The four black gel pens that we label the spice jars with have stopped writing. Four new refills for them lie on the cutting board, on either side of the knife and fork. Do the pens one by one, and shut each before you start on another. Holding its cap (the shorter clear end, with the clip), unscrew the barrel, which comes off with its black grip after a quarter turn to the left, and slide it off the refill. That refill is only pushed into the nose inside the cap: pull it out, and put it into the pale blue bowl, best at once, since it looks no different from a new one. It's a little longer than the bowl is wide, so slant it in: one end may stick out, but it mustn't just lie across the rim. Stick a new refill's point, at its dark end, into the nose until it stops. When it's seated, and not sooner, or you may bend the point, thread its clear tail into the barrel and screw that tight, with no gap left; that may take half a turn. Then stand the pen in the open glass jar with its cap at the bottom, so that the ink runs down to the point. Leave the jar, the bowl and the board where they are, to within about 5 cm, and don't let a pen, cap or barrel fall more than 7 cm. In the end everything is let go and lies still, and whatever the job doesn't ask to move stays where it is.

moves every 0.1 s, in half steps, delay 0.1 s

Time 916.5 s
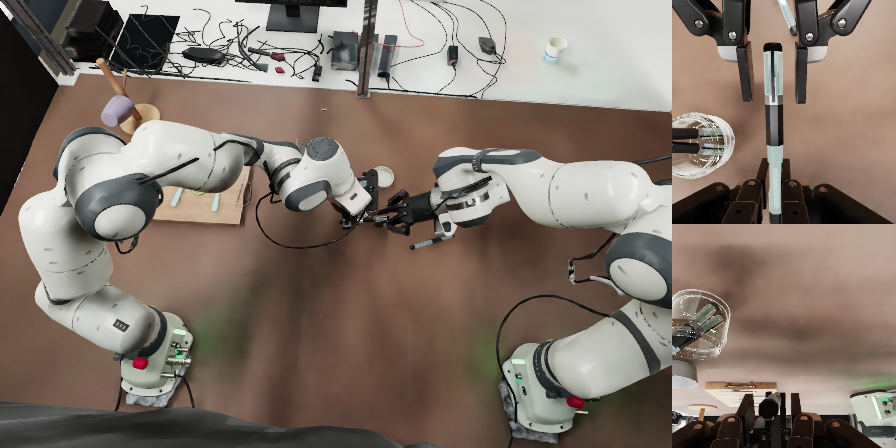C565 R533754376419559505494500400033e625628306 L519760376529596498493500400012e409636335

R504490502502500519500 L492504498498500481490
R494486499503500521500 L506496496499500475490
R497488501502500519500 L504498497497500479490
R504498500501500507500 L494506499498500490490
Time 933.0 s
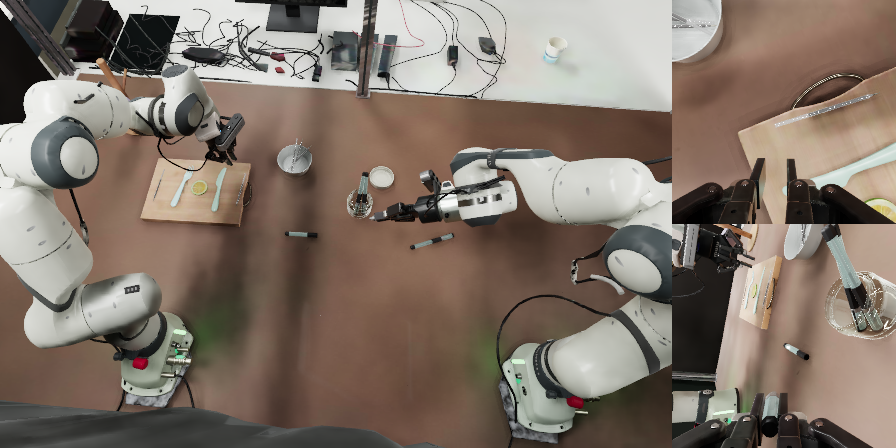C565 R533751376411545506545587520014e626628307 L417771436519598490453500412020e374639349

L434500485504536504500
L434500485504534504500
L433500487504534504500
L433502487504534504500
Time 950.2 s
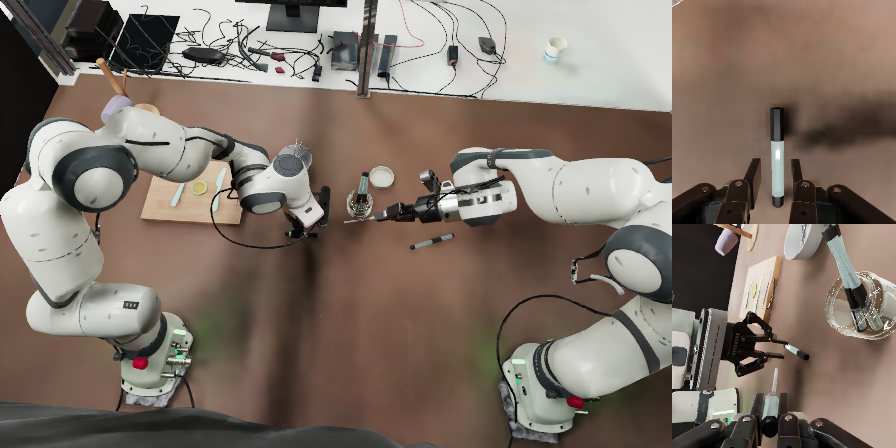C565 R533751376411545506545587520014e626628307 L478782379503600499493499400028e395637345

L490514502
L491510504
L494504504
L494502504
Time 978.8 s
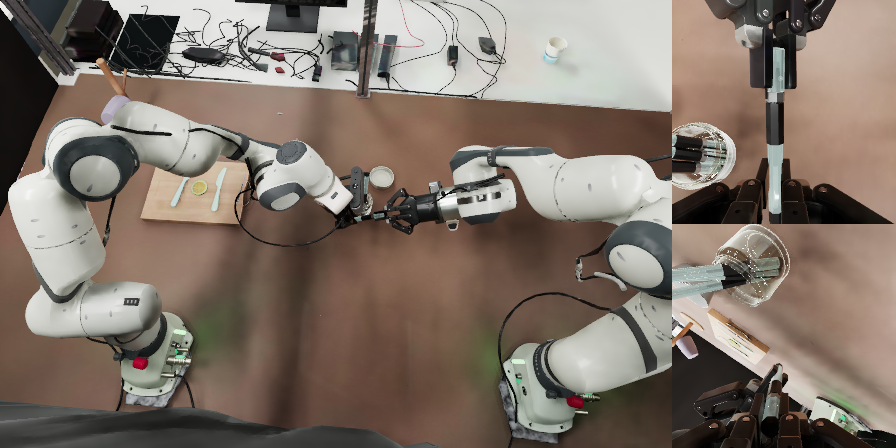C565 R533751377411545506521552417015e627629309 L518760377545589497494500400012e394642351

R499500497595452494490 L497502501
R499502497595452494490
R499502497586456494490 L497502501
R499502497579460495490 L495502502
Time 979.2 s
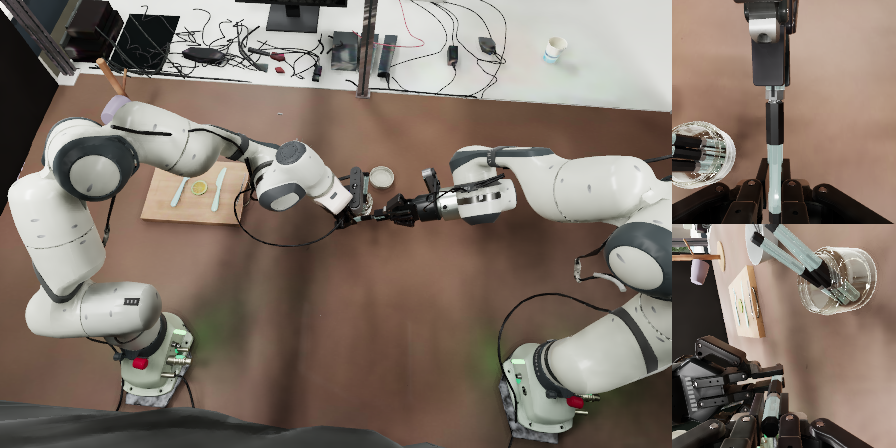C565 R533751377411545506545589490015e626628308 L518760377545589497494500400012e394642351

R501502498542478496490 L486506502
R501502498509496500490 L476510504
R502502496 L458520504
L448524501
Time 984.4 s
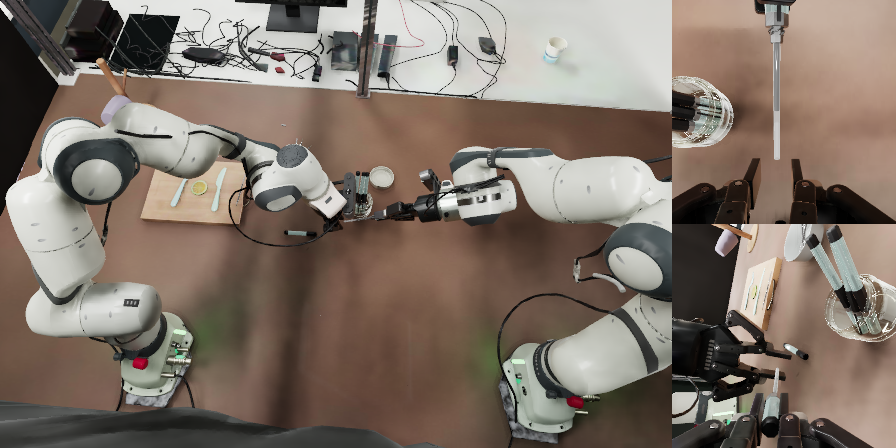C565 R533751376411545506545587520015e626628308 L508768378533594498494501400028e395641349

L564456496498500486500
L552466495498500486500
L524486496498502490500
L507498499
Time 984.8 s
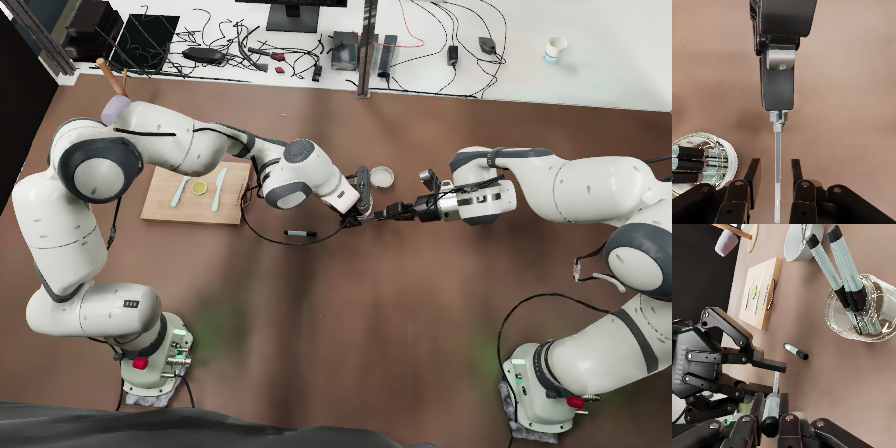C565 R533751376411545506545587520015e626628308 L522758377544590498494500400028e397643351

hold
hold
hold
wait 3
L499498497500500500483
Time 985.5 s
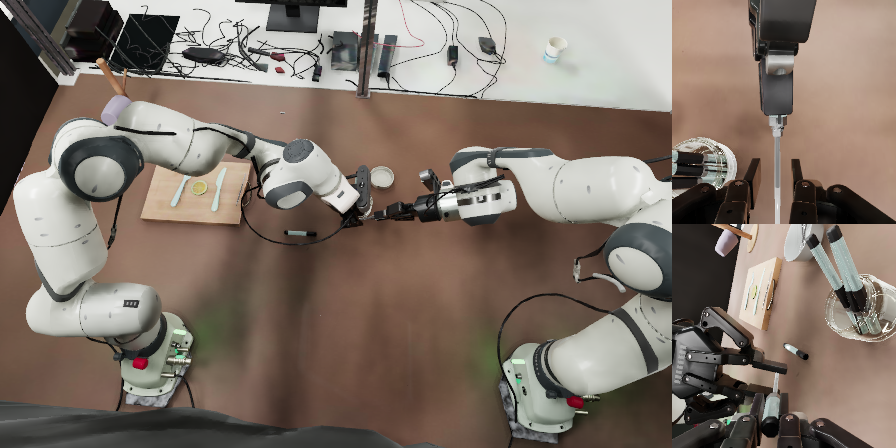C565 R533751376411545506545587520015e626628308 L523758377545589497493500400028e396643352

L500498496502502501483
L500498496502502501474
L501500498500500500485
L500500500500498500489
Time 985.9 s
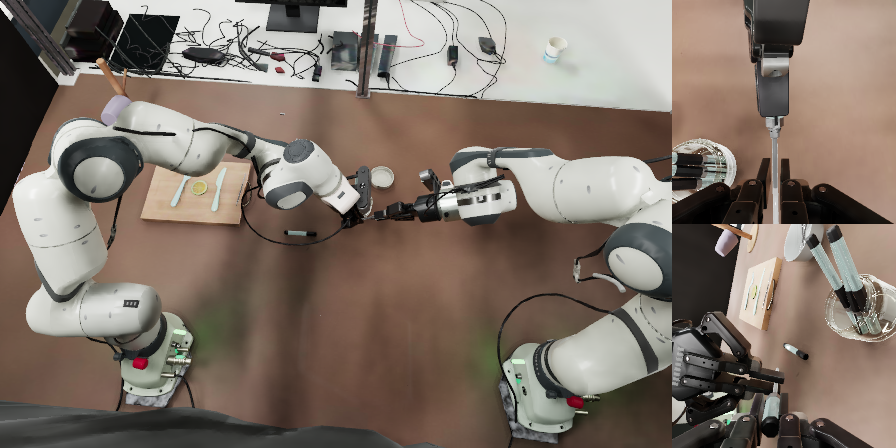C565 R533751376411545506545587520015e626628308 L523758376545589497492501400008e396643351

hold
L489506499
L479512501
L463520502
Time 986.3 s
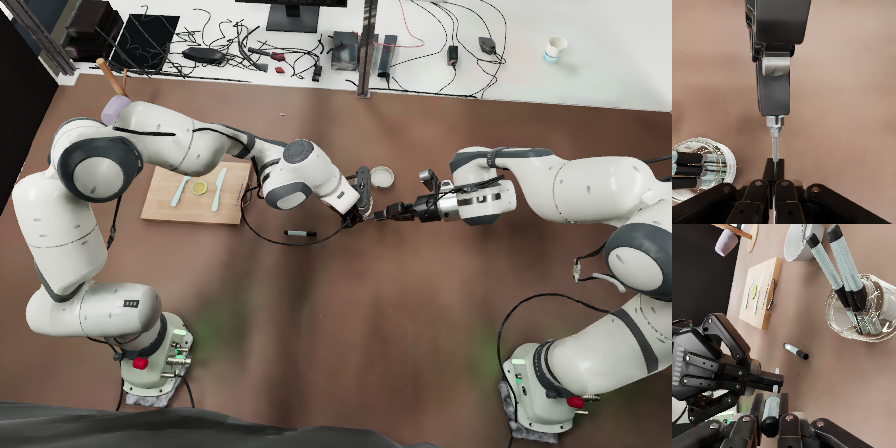C565 R533751376411545506545587520015e626628308 L522758376545589497493501400003e396643351

L455522505
L445528504499504502497
L442528505501508503497
L445522520502518510497
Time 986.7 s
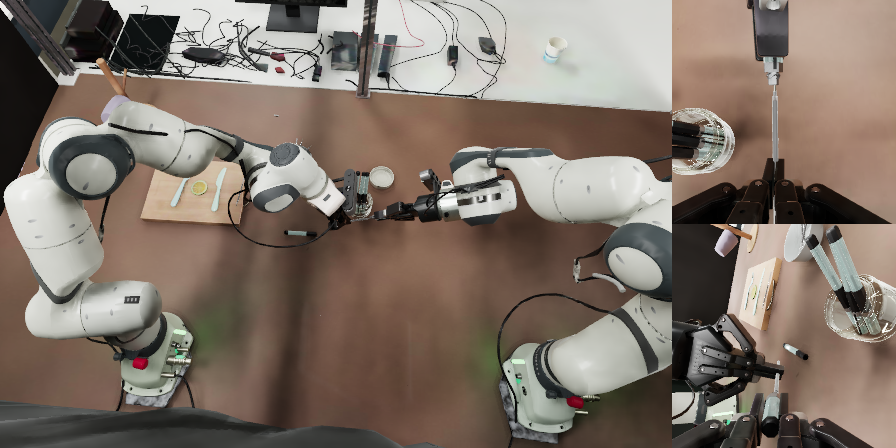C565 R533751377411545506546587520015e626628308 L512763377544590497491501400003e391642352

L452514534502528514497
L464502554502530519497
L473496563503530517497
L477496560504530518497
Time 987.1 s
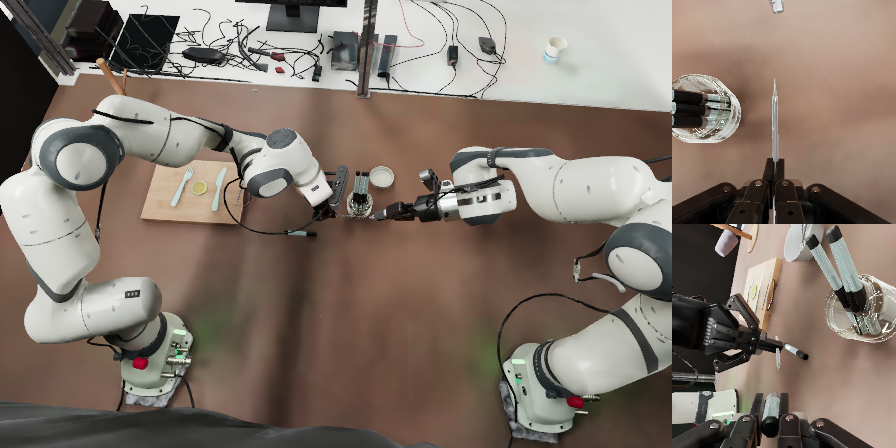C565 R533751377411545506545587520015e626628308 L503766384534594492474501403003e386645355

L477496560505530516497
L473498563507530517497
L473500563507530517497
L476500562508530515497
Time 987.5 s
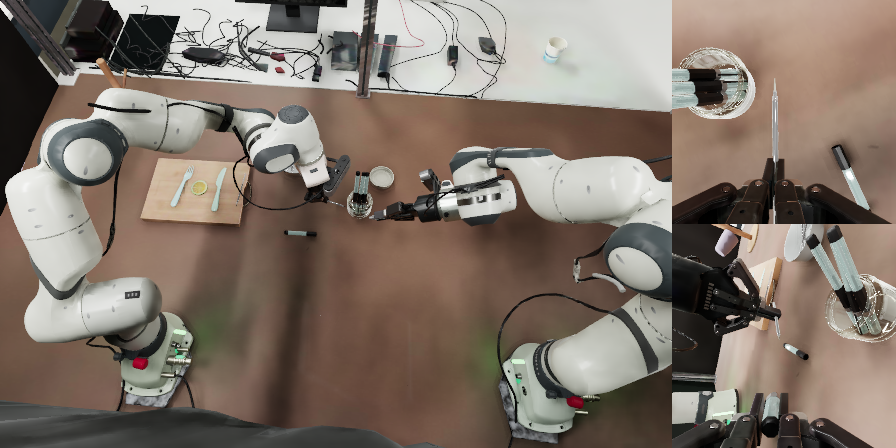C565 R533751376411545506545587520015e626628308 L496765398518598490450501413003e386649359

L478500563509530513497
L473502563511530514497
L472500564511530514497
L475498564512530513497
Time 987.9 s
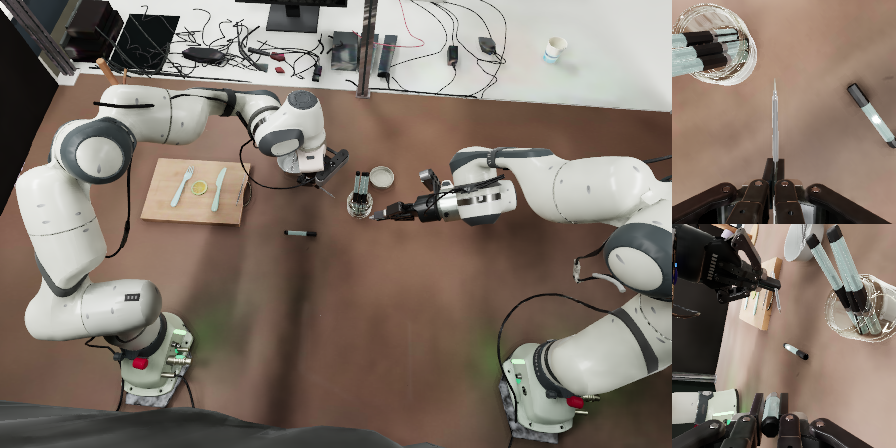C565 R533751376411545506545587520015e626628308 L490765410507600494434500425003e388652361

L475498564512530513497
L475502564514530512497
L475500564515530510497
L475500564515530510497
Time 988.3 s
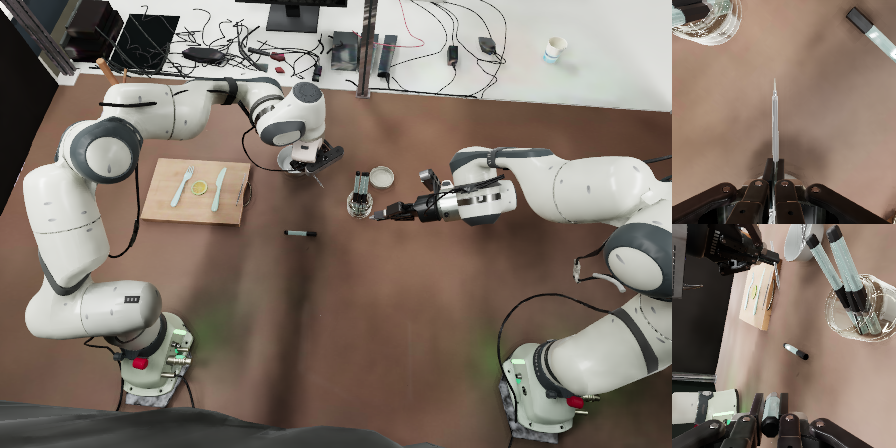C565 R533751376411545506545587520015e626628308 L484765423498600503418500442003e390654363

L472500564515530510497
L474500565516530508497
L475500564517530506497
L472500564516530504497
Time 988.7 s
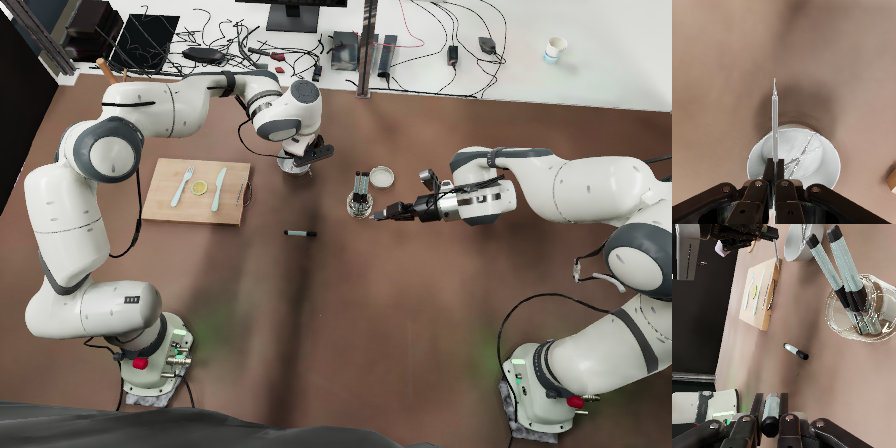C565 R533751376411545506545587520015e626628308 L478764436493598516407499462003e390655363

L472500564516530504497
L474504561517530502497
L477510560519530503497
L486532538517530502497
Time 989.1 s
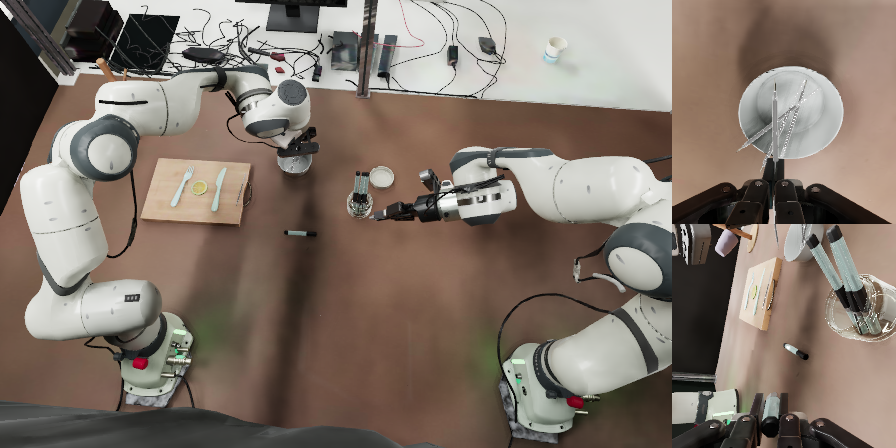C565 R533751376411545506545587520015e626628308 L472764451495595531401499487003e387655364

L494544517513524500497
L501546503510518498497
L499520506507508499497
L502514505504504500497e509500500
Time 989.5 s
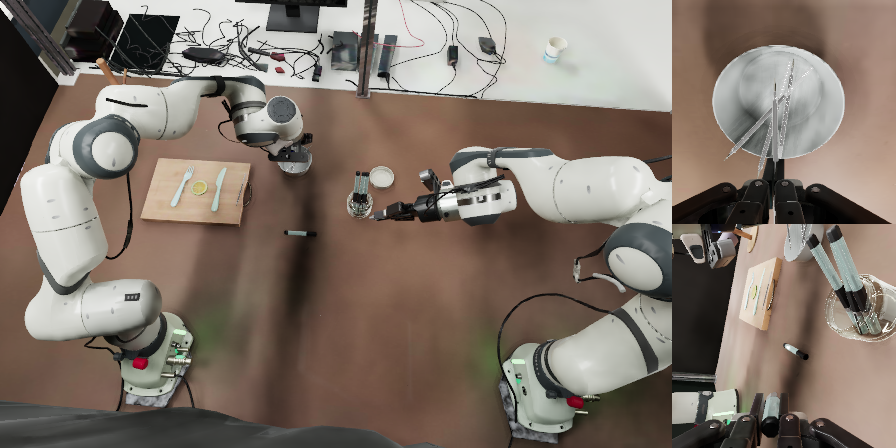C565 R533751376411545506545587520015e626628308 L470772455501592539400499503003e385658366

L504518500
L503524499503504499497
L499518502
L498516504
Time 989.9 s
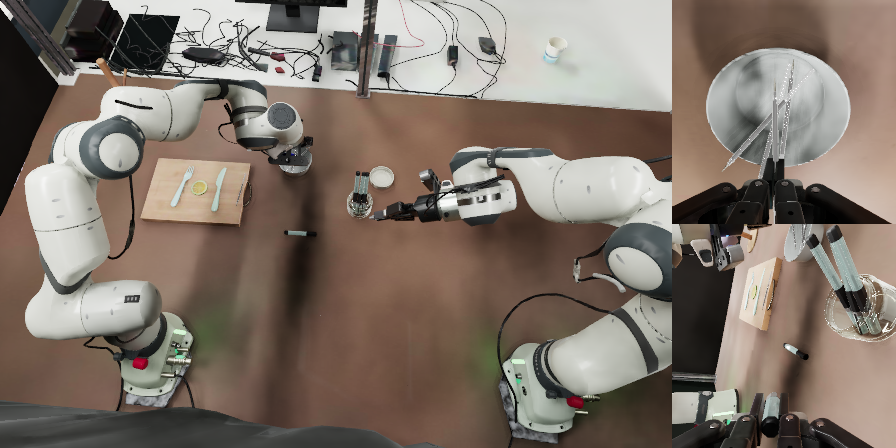C565 R533751376411545506545587520015e626628308 L470775455501591541400499505003e386658366

L502516501
L504516502503502499497
L503514504
L501508503
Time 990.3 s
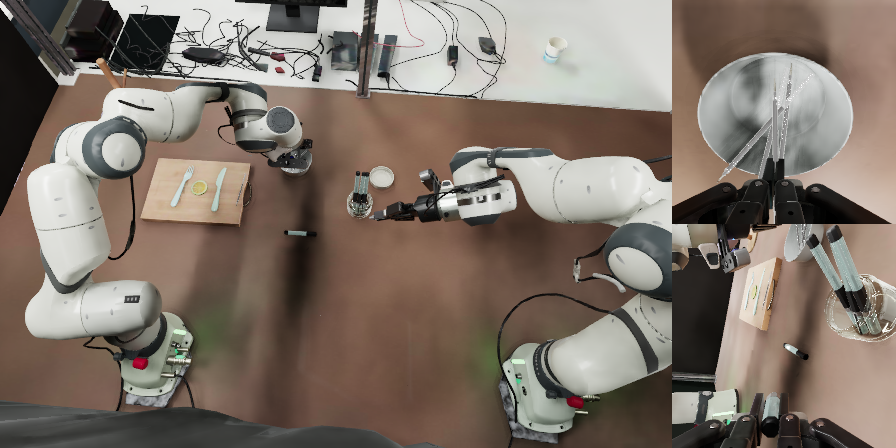C565 R533751376411545506545587520015e626628308 L470778455502591542400499506003e386660367

hold
hold
hold
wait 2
L500502500500500500517
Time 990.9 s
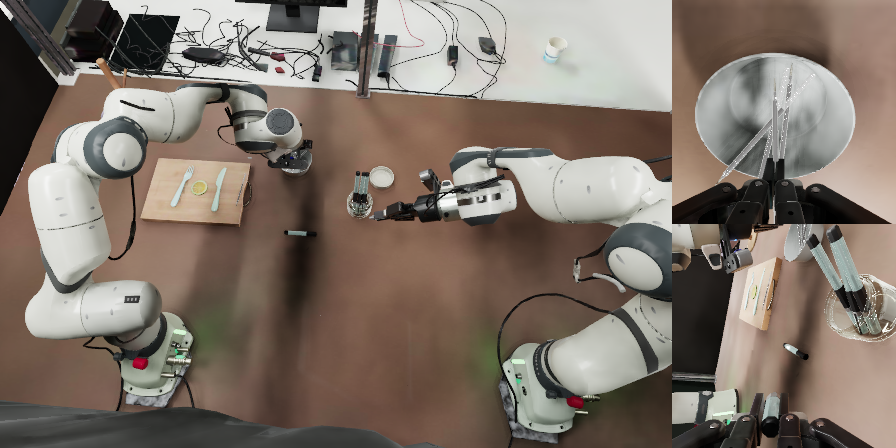C565 R533751376411545506545587520015e626628308 L470779455502591542400500506003e386660368

L500502500500500500517
L500500500500500500516
L502500501500500500506
L500478500496502500500
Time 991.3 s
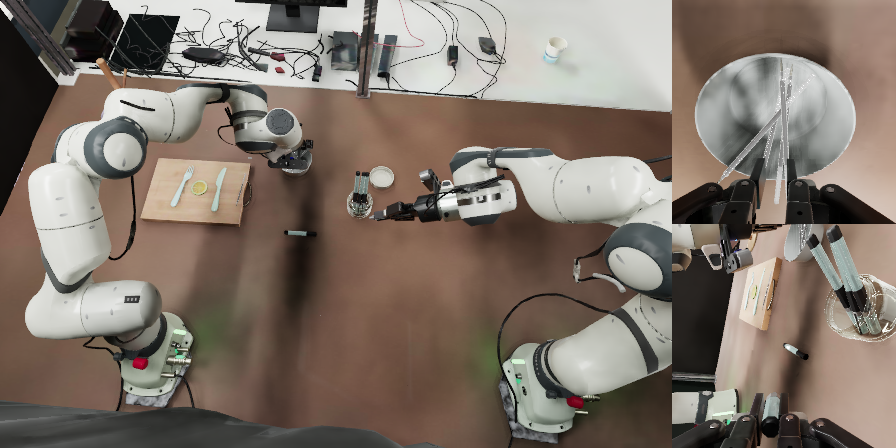C565 R533751376411545506545587520015e626628308 L470779455502591542400500506020e386660367

L501456498490504502500
L485440490486504502500
L474440480486504502500
L458470463486504502500
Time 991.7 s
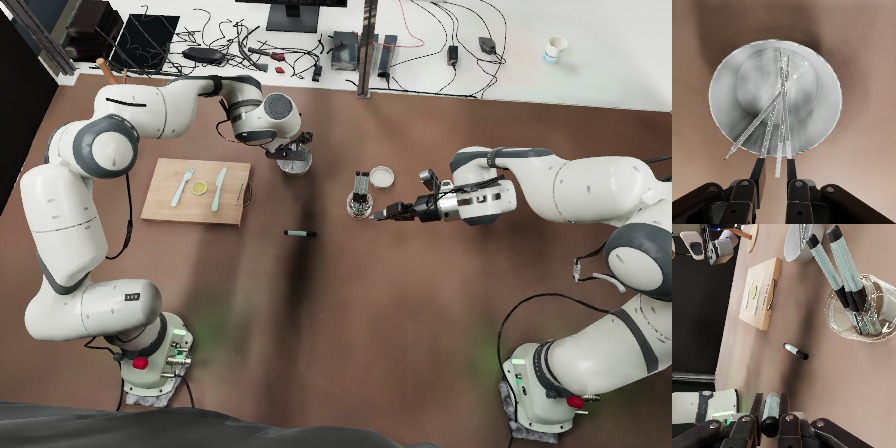C565 R533751376411545506545587520015e626628308 L470771456503593538400500508020e384658366

L446492455486504502500
L444506450487506500500
L445504453487506500500
L444504454488504501500
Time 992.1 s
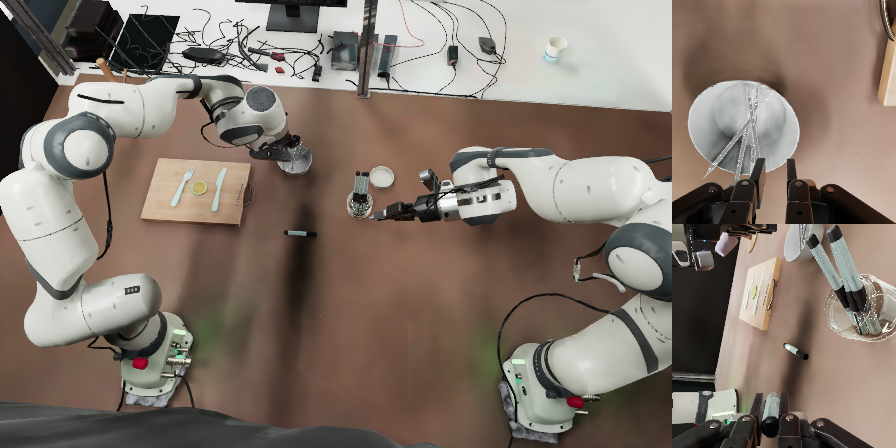C565 R533751376411545506545587520015e626628308 L461768448503596529401500511020e377652362

L447504454487504503500
L448504452488504501500
L444504454487504500500
L443504454487504500500
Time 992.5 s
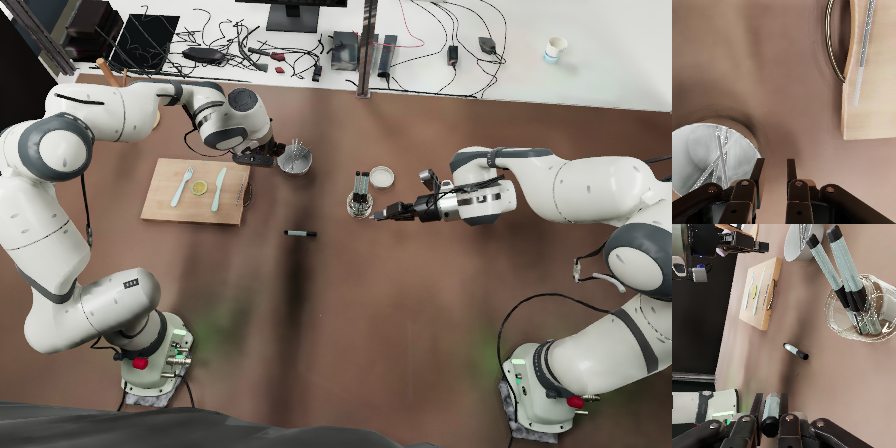C565 R533751376411545506545587520015e626628308 L448770439502598520401500514020e369647357

L445506453486504502500
L447504454487506503500
L449502454487506503500
L468500471493502501500
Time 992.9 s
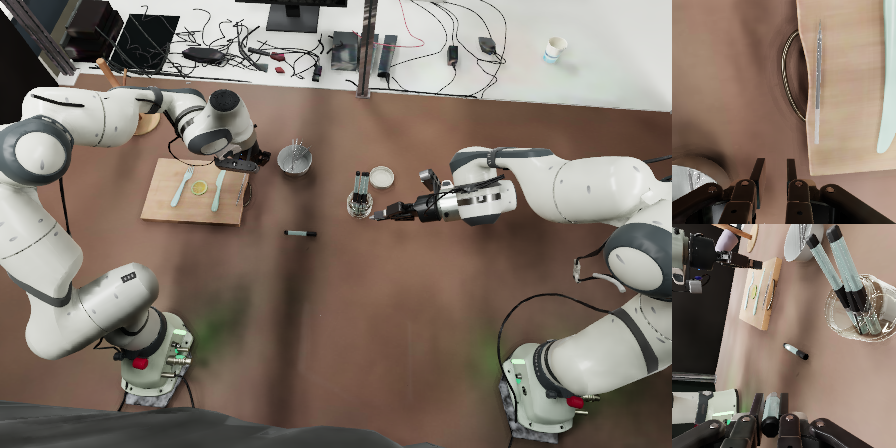C565 R533751376411545506545587520015e626628308 L437771430502599511402500517020e363644352

L470502474493502501500e494486481
L474504471493502501500
L466504470492502503500
L476500481
